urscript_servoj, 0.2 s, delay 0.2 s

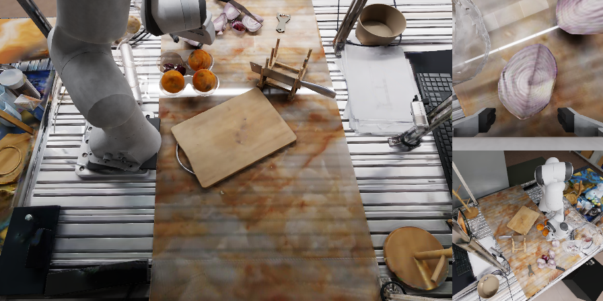R joints 33 28 27 -146 -48 166 79, 392 -136 35, 0 4 -100, -34 -94 -4, 78. Camera -375 -280 827, 40 1 -92, 0 -100 -1
servoj([0.5793, 0.4849, 0.4727, -2.5513, -0.8296, 2.8931, 1.3787])
rq_move(0)

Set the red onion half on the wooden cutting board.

servoj([0.6340, 0.5477, 0.4164, -2.4921, -0.8760, 2.9032, 1.4178])
rq_move(2)
